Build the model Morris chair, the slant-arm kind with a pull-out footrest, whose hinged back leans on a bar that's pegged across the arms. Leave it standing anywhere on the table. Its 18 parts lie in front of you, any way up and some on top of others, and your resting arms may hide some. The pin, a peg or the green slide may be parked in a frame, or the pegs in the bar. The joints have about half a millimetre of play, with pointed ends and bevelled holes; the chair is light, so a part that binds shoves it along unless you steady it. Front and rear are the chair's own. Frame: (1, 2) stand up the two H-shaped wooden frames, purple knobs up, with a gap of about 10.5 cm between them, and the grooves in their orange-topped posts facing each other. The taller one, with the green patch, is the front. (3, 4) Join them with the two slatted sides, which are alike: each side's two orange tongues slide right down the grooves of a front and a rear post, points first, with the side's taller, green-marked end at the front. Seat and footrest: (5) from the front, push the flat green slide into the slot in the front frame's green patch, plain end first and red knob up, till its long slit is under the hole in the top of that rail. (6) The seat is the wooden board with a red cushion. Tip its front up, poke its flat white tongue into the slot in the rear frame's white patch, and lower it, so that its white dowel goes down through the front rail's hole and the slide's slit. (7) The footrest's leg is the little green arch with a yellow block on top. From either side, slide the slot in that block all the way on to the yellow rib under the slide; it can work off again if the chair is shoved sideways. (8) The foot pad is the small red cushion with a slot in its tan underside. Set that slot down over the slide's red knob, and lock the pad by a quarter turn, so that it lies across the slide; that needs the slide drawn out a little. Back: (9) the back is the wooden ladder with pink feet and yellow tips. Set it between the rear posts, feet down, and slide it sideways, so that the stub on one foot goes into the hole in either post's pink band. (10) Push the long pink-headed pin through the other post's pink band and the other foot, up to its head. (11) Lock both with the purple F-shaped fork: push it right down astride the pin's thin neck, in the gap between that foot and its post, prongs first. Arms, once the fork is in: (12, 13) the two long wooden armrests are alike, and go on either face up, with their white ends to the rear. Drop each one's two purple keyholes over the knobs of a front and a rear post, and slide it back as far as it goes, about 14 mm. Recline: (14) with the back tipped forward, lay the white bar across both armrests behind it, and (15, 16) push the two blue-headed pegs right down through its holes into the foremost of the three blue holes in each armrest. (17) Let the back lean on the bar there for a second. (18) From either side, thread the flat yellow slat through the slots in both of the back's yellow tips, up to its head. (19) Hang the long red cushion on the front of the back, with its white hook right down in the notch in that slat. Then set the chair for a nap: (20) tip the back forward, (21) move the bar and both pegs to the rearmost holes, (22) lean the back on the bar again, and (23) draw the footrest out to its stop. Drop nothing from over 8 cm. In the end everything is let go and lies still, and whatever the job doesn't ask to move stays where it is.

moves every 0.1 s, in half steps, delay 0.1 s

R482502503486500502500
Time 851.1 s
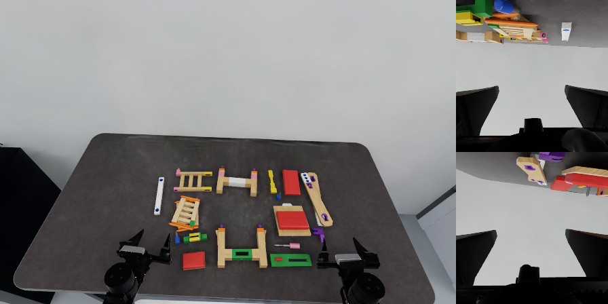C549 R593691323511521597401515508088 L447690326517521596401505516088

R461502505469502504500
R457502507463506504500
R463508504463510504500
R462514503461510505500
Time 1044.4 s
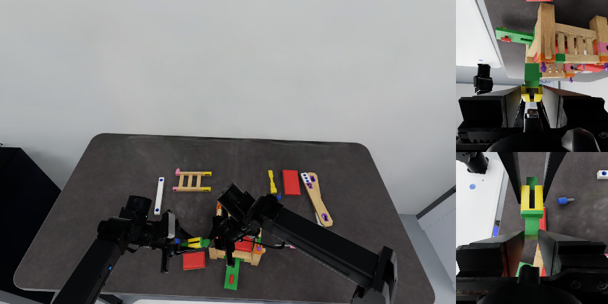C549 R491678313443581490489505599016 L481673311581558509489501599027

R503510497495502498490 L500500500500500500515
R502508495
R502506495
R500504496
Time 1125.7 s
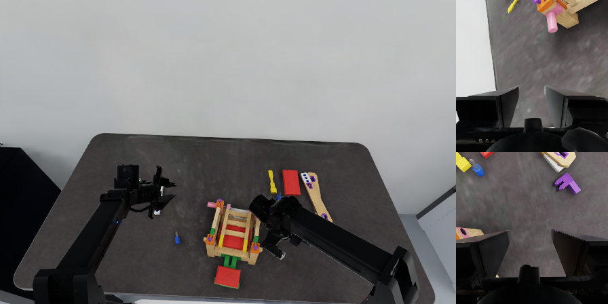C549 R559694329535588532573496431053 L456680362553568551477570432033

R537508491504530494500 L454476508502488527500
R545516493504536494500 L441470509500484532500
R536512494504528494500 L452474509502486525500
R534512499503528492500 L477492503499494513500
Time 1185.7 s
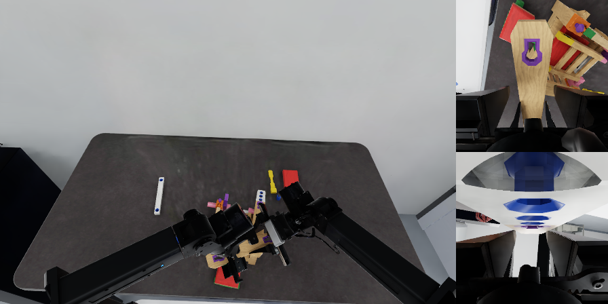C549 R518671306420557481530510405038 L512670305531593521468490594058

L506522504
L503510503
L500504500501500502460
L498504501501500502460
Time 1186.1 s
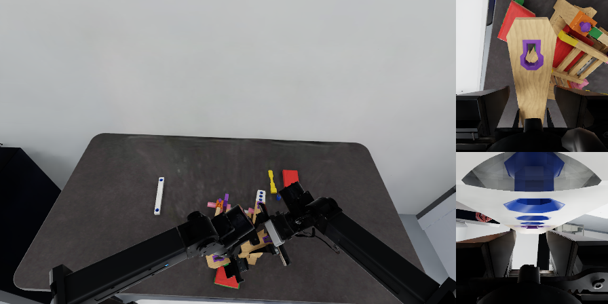C549 R518671306420557481530510405038 L513673306532593520468490594051

L496502502501500502460
L496502500501500502460
L497504499501500502460
L498502501500500500460
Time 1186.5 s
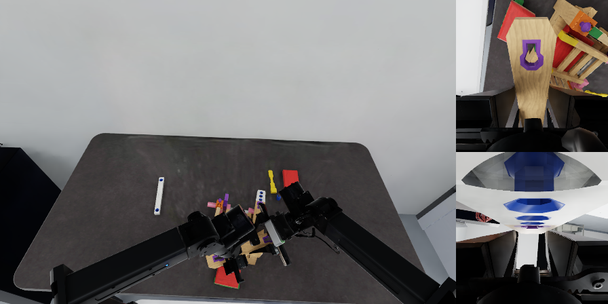C549 R518671306420557481530510405038 L513673306531593521468490594041

R500500500500500500518 L496502502
R500500500500500500518 L497502499
R500502500500500500515 L497504499
L498504501
hold
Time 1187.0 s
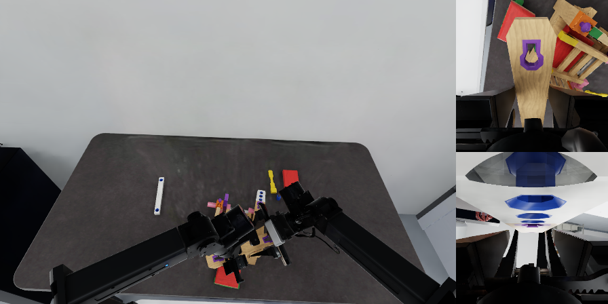C549 R518671306420557481530510405055 L513673306531593521468490594041

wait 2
R510490503
R517476504
R519468503
R517466499
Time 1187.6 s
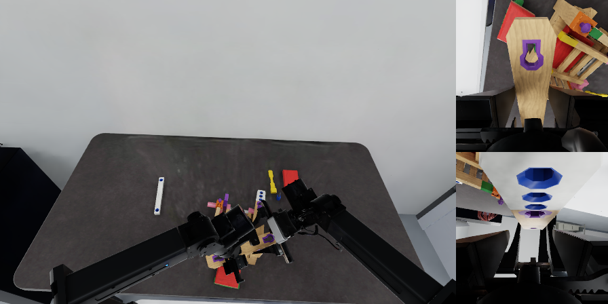C549 R520668307420557482529510405055 L513673306531593521468490594041

R512480497 L491494510496484502490
R505496496 L484490519493470503490
R501504497 L479488528490460506490
L475490530490456506490
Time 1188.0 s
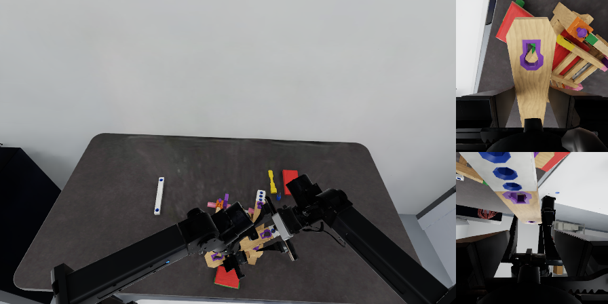C549 R521664307420557481529510405055 L512672308529594520459493591041

R524512516501510493500 L475494528492460506490
R548520532503520486500 L476494525493464505490
R556522537506522482500 L481496523495470504490
R558524537505524481500 L481496523495470504490
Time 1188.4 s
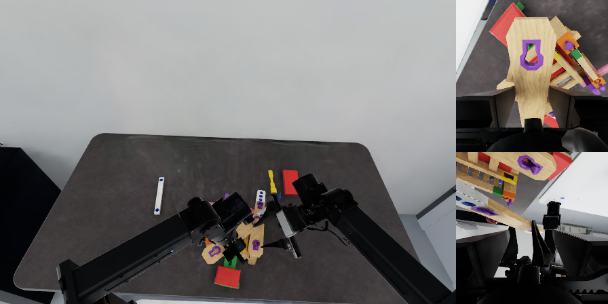C549 R526666311421560488522510403055 L508671314521595521439496579041

R561526538505524481500 L479496524493470505490
R558526537504524483500 L481496523495472504490
R558526537504524483500 L480496521495470504490
R562524540505524481500 L479496524495468504490
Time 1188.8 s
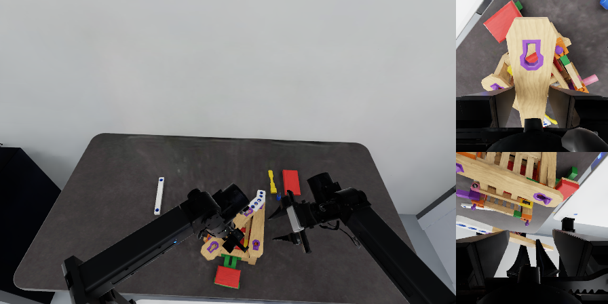C549 R537670318427568502508512401055 L505671318516597520427498568041

R557522539505524481500 L479498524495470504490
R557524539506524482500 L480500521496470506490
R562524541506526482500 L480500521496470506490
R560522540504524483500 L480500521496472506490
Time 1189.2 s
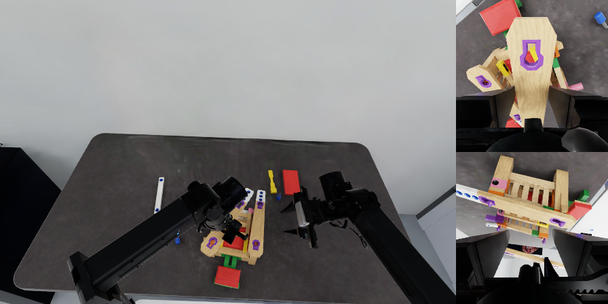C549 R547674326435575515495515401055 L502671322511598519416499554041

R560522540504524483500 L479502522496470506490
R560524542503526481500 L480502519496468506490
R558524541503526481500 L482504518498470505490
R560524540504526483500 L482506518498470505490
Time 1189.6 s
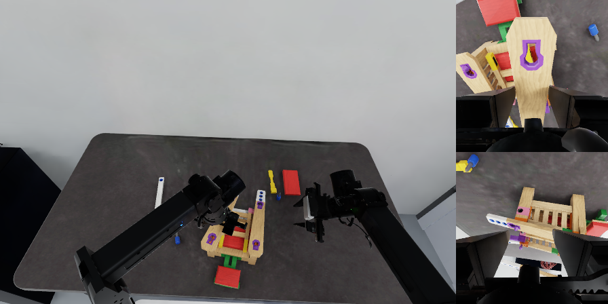C549 R558678334446580527481519404055 L499671326506598517407499538041

R562522541504526483500 L482506518498470505490
R559520539504524483500 L481506516498472505490
R536514524502516488500 L487504510498482505490
R515508511501508493500 L489518509500492504490
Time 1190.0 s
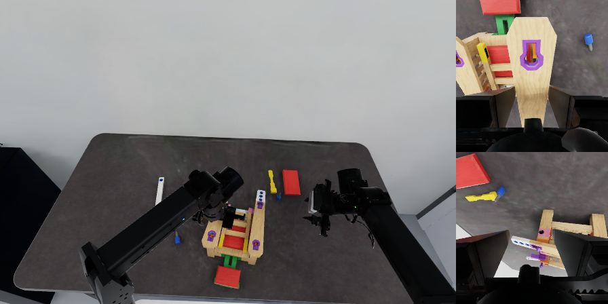C549 R568681341458583536470524408055 L497673329502599516403499522041

R506504504 L489528511
R503504503 L489532511
R503502501 L491524510
R503502501 L493518509
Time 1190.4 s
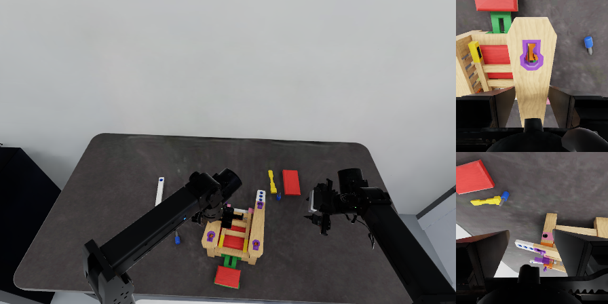C549 R569682341460584537469525408055 L496678331501599515402498519041

R503502501 L492516507
R503502501 L493516505
R503502501 L493514505
R503502501 L494514507
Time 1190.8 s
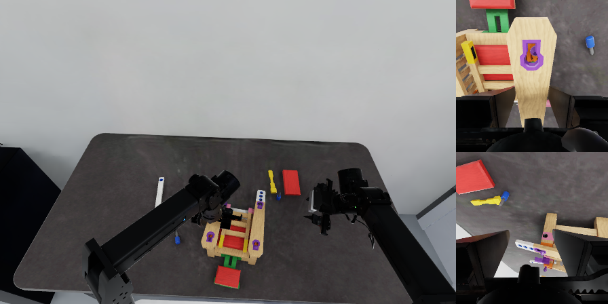C549 R569682341460584537469525408055 L495681332501599515402498519041

R503502501 L493512505
L493506503
L494502502
L496500500
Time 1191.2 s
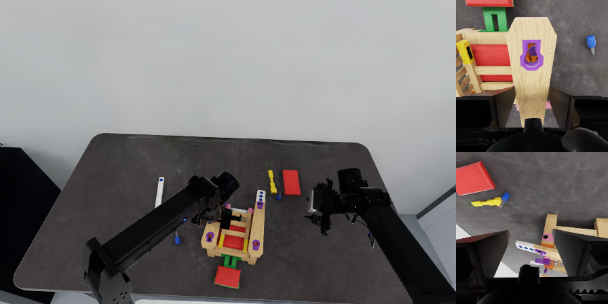C549 R569682341461584537468525409055 L495683333501599516402498519041

L496500500
L496500500
L496502500
L496502500
L496500500
L496500500
L496500500
L496500500
L496500500
L496500500
L496500500
L496500500
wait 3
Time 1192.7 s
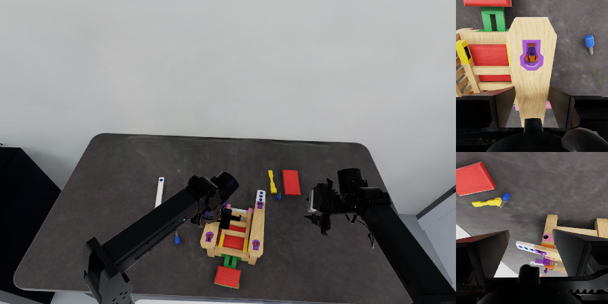C549 R569682342461584537468525409055 L494683333500599516402497519041

hold
L500506500
L499512498503500501490
L501512497
L502510499
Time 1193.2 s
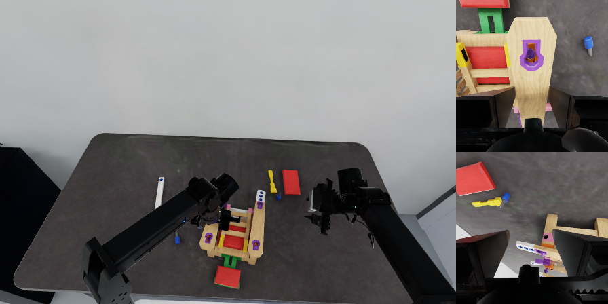C549 R569682342461584537468525409055 L494684332499599516402496519041

L503512501
L503512501
L503512501
L502514499
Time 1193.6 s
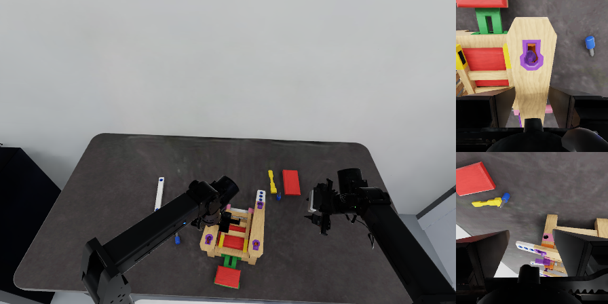C549 R569682342461584537468525409055 L494686332499598517402496520041

L500516500
L499518498
L498520496
L500514494
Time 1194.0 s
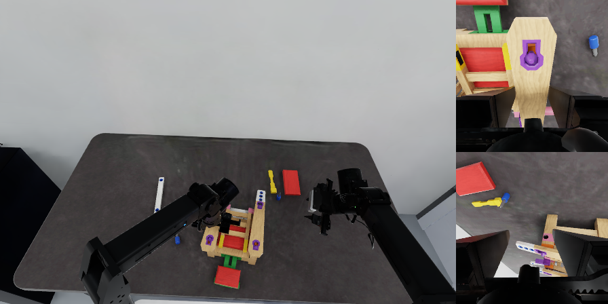C549 R569682342461584537468525409055 L494689333500598518402496520041

L500512494
L500514496500498500490
L501514497
L501520497
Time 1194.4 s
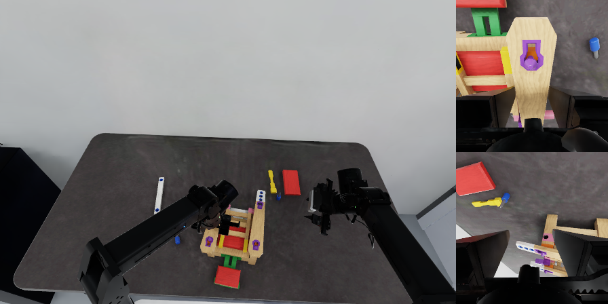C549 R569682342461584537468525409055 L494690332500598518402496520041

L500500500500500500490
hold
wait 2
L502504506
L506506508
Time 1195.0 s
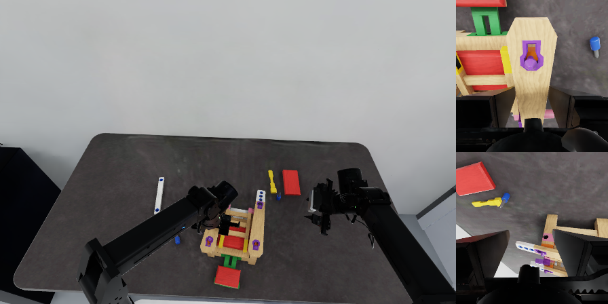C549 R569682342461584537468525409055 L494690332500598519402496520041

L506506508
L505506513498500496490
L506508515
L507508512
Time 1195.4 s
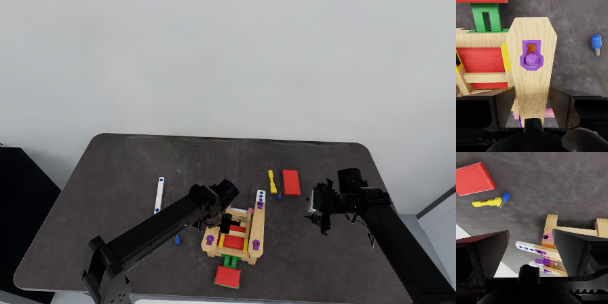C549 R569682342461584537468525409055 L495691333501598518402497519041

L506506515
L506508519
L507508517
L506512515
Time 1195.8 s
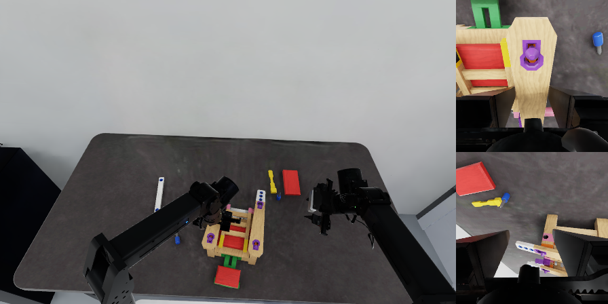C549 R569682342461584537468525409055 L495691335501598518402497519041

L506518515
L505522513
L500500500500500500490
hold
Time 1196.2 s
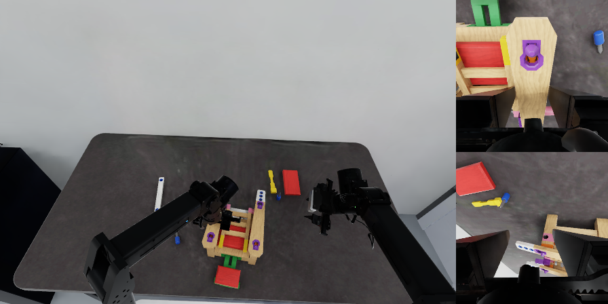C549 R569682342461584537468525409055 L495691336501598518402498519041

L500504500
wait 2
L500504500500500500518
L500504500500500500518
L500504500500500500515
hold
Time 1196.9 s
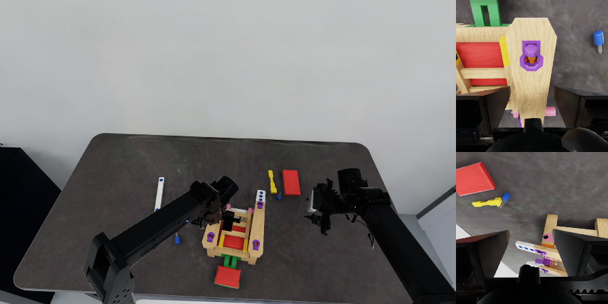C549 R569682342461584537468525409055 L495691335501598518402497519056

hold
hold
hold
L498474496498498501500
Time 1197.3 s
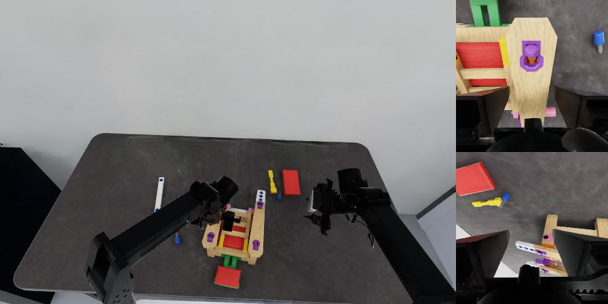C549 R569682342461584537468525409055 L495691336501598518402497519057

L496450491
L473452507508494494500
L448470526517490489500
L449482534519490488500
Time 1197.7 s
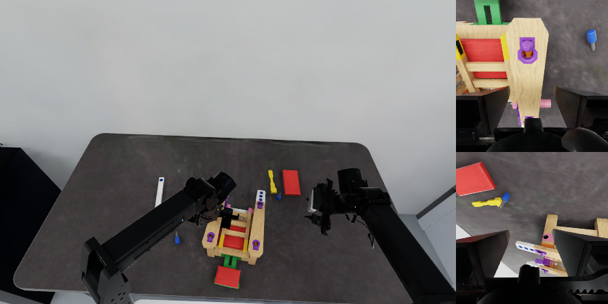C549 R569682342461584537468525409055 L492685336502598520401499517057

L452500537520494492500
L451516538520494492500
L444520542521492494500
L445518546521494494500
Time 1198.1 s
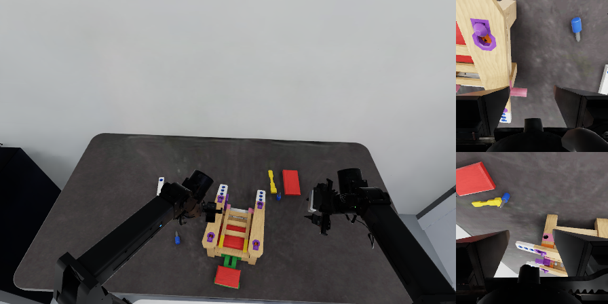C549 R569682342461584537468525409055 L480686342506595532401503510057

L448520547522496495500
L450520546520496496500
L452520548520496496500
L452520552520496496500
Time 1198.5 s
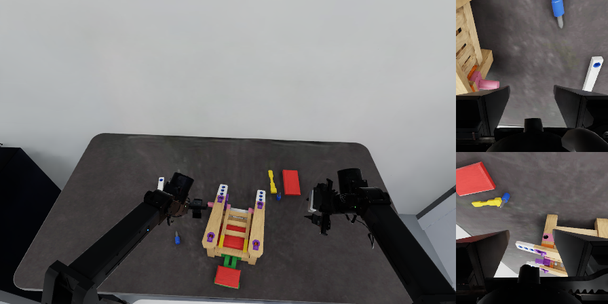C549 R569682342461584537468525409055 L469691349505590543400503505057

L454522551518496497500
L455520553519496499482
L455522553519498499482
L455522553519498499490
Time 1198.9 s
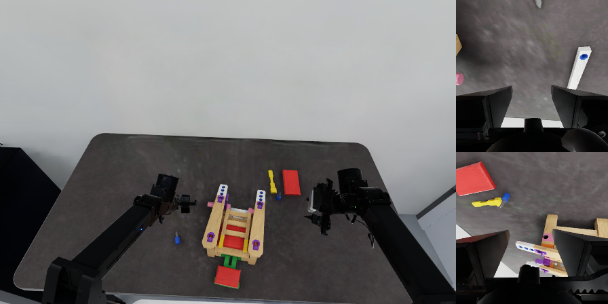C549 R569682342461584537468525409055 L458697358502585552400503500046

L455522555518498501500
L458522556518498501500
L458522556518496501500
L458522556516496502500
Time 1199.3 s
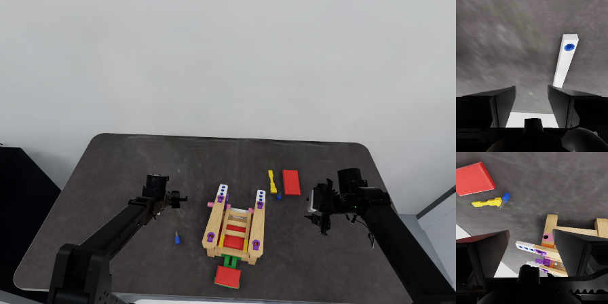C549 R569682342461584537468525409055 L448703367499580559400501496041

L458522556516496502500
L461522553516498502500
L476512536512500502500
L484510530509500501500
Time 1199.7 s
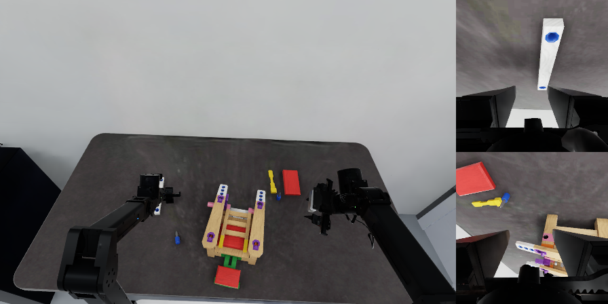C549 R569682342461584537468525409055 L440708375494576565400499492041

L486512529509500501500
L484512530509500501500
L488504529509500501500
L491502525506502500500
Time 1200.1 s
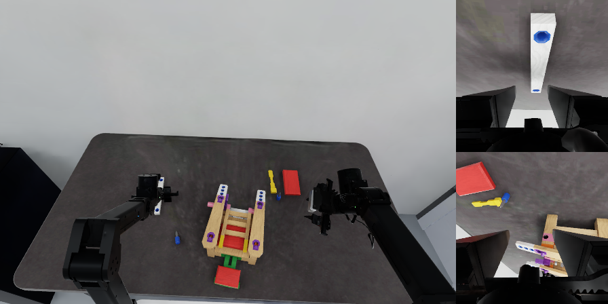C549 R569682342461584537468525409055 L437712379492574567400498491041

L492498523506502500500
L493498520506502500500
L495500519506500500500
L495500519
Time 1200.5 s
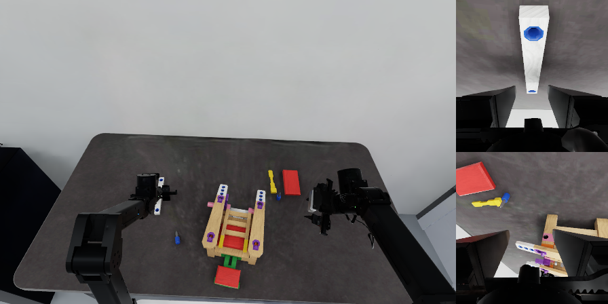C549 R569682342461584537468525409055 L435714382491573568401497490041

L494500518
L497496514
L502494510
L504492509
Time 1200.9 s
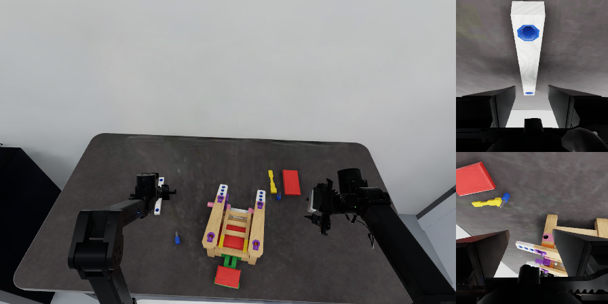C549 R569682342461584537468525409055 L433715383491572569401497490041

L504492509
L503492507
L503492507
L503494507
L503494507
L503492507
L503494507
L503494507
L503494507
L503494507
L503494507
L502494506
L502496504
hold
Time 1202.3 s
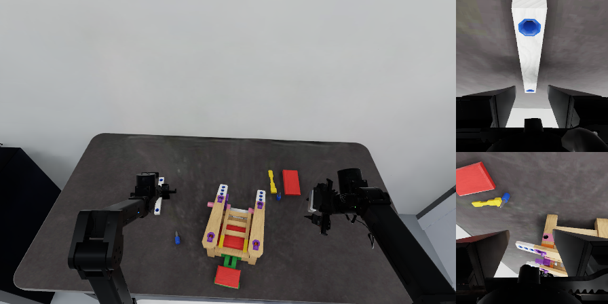C549 R569682342461584537468525409055 L434714384491571570400498490041

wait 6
L499512513503500501500
L500522526
L499526529
L498520527
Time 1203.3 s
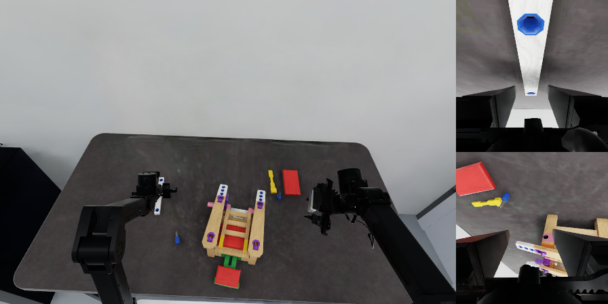C549 R569682342461584537468525409055 L434717387492571570400498491041

L498510516
L498502505
L499498503502500499460
L501500502502500499460
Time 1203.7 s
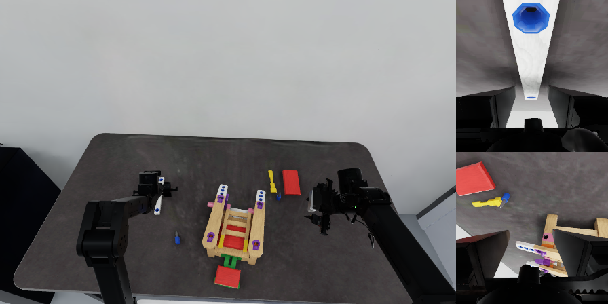C549 R569682342461584537468525409055 L434719389492571570400498491033

L500500500500500500474
L500500500500500500481
L499502498500500500481
L500502500500500500481
L507474497500504500490
L516448496500508500490
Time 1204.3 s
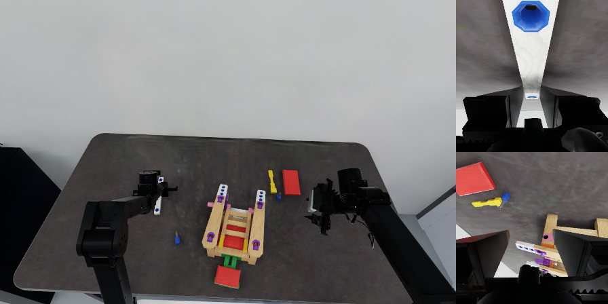C549 R569682342461584537468525409055 L434718389492570570400498491020

L549434493500522500490
L577442488497534499490
L585462485495540498490
L582468490495540498490
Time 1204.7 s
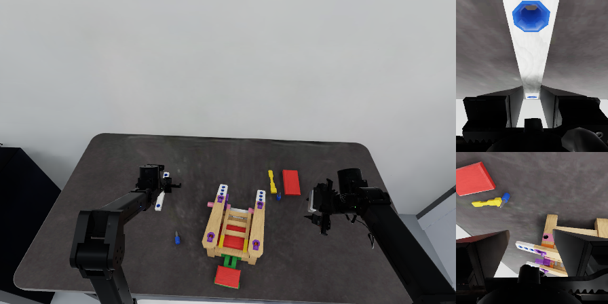C549 R569682342461584537468525409055 L443707389503570571400498506020

L554478495497528499490
L557476496497528499490
L564474498497532499490
L556478499497528499490
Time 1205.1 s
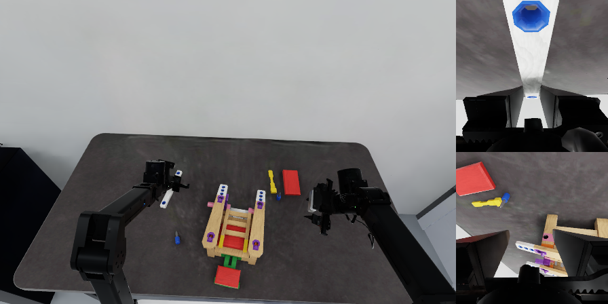C549 R569682342461584537468525409055 L455702388518571568403500526020

L557482496497530499490
L564482493496534500490
L552484494497526499490
L553484493497530499490
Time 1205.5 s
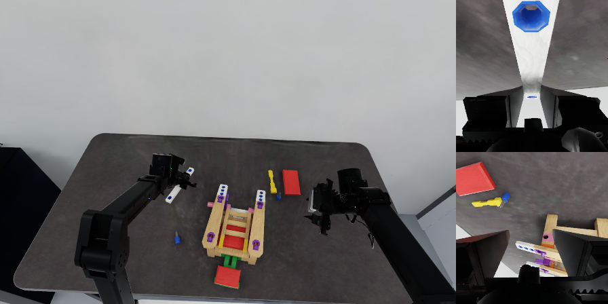C549 R569682342461584537468525409055 L466697388531572563410500544020

L560484493497534499490
L577478488497542499490
L578478485497544499490
L574480480495544498490
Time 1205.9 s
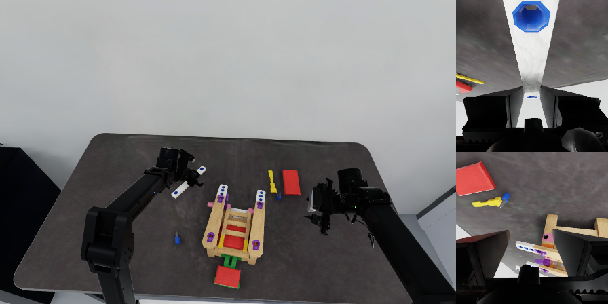C549 R569682342461584537468525409055 L477693388544572554422501562020

L572482475495544498490
L571486469495546498490
L571486467496546500490
L569488463495544498490
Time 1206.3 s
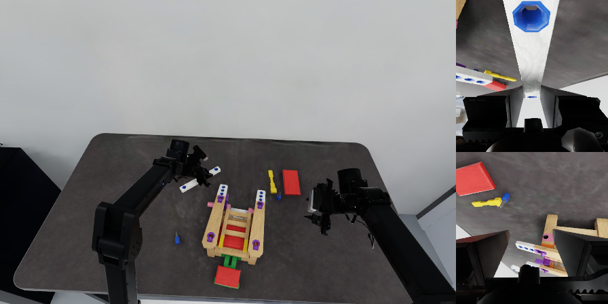C549 R569682342461584537468525409055 L491689385557572539442503581020

L570488459495544498490
L569490452495544498490
L568492449495544498490
L567494447493544499490
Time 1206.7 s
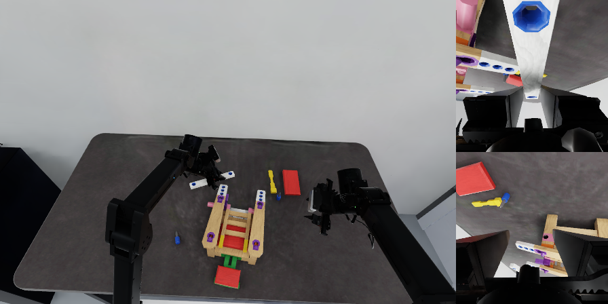C549 R569682342461584537468525409055 L503686379566572521466504594020

L566494445493544499490
L543498457495530498490
L542500455495528498490
L547500457495528498490
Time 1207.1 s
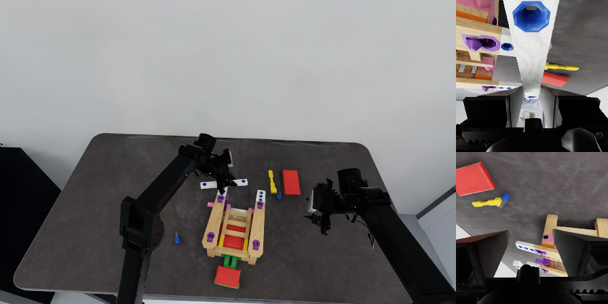C549 R569682342461584537468525409055 L514685371569572505488505599020

L546500455493526499490
L541504457493522499490
L535504464495518498490
L528506473495514498490
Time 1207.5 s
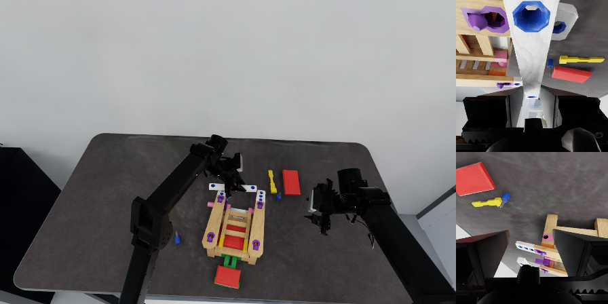C549 R569682342461584537468525409055 L522685365569572494503506600020

L524504475495514498490
L519504477496512500490
L515502479496508500490
L516502481496508500490
